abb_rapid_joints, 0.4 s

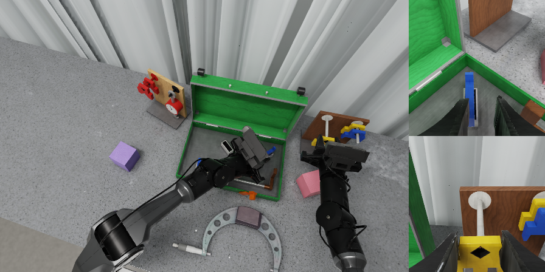R joints 10 104 -75 41 -13 -35, 551 -220 166, 96 7 -26, 7 -100 1, 35. L joints -35 126 -105 -33 20 33, 494 -68 81, 58 -61 -54, -72 -70 2, 25. Camera 156 12 807, 43 13 -89, 29 -96 0
T_ROB_R: MoveAbsJ [9.6,103.6,-74.5,40.6,-13.4,-35.0], vmax, fine, tool0;
T_ROB_R: g_MoveTo 35.5;
T_ROB_L: MoveAbsJ [-35.4,126.3,-105.0,-32.8,19.7,33.3], vmax, fine, tool0;
T_ROB_L: g_MoveTo 24.8;

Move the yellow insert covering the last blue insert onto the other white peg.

T_ROB_R: g_MoveTo 20.4;
T_ROB_L: MoveAbsJ [-35.1,125.2,-105.3,-32.0,17.8,32.5], vmax, fine, tool0;
T_ROB_L: g_MoveTo 25.8;
